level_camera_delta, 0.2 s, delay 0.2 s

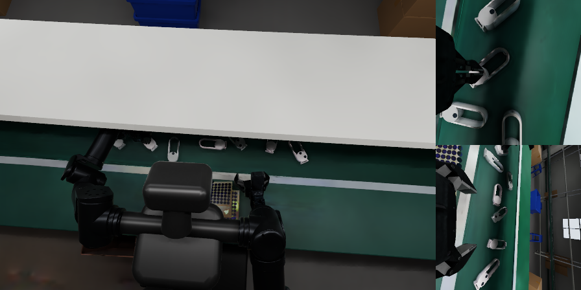R 122 1154 237, -8 58 81, 100 3 8, 107. L -381 1266 425, 0 100 0, 100 0 10, 4. Camera 1311, -2 95 30, 100 2 0

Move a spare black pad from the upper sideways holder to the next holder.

L499478501501499500522
